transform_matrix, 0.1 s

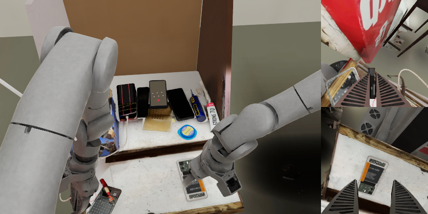R 388 -72 92, 27 14 -95, -48 88 0, 83. L 343 316 18, -21 27 -94, 79 62 0, 11. Camera -64 49 906, 69 -2 -73, -5 -100 -2
right matrix: -0.838 -0.475 0.269 0.388 -0.454 0.880 0.141 -0.072 -0.304 -0.004 -0.953 0.092; gripper: 0.083
left matrix: -0.579 0.788 -0.209 0.343 0.740 0.616 0.270 0.316 0.341 0.002 -0.940 0.018; gripper: 0.011

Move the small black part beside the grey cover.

right matrix: -0.820 -0.505 0.269 0.388 -0.481 0.863 0.155 -0.073 -0.310 -0.002 -0.951 0.096; gripper: 0.084
left matrix: -0.579 0.789 -0.208 0.343 0.741 0.615 0.270 0.316 0.341 0.003 -0.940 0.022; gripper: 0.007
